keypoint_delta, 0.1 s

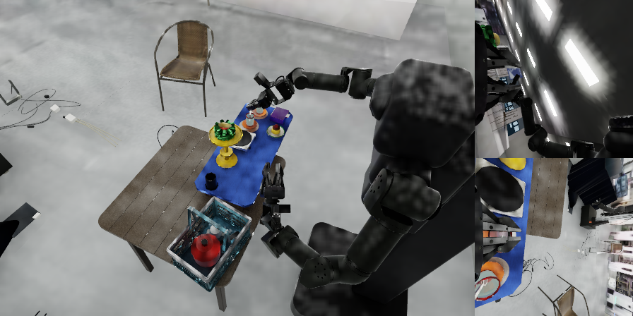R 60 928 1159, -73 64 23, 30 0 95, 9. L 131 833 685, 4 -61 79, 97 21 11, 33. Camera 1192, 0 75 66, 100 0 0

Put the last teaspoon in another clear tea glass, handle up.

R500506500504501508498501490 L500500500504500501496499500
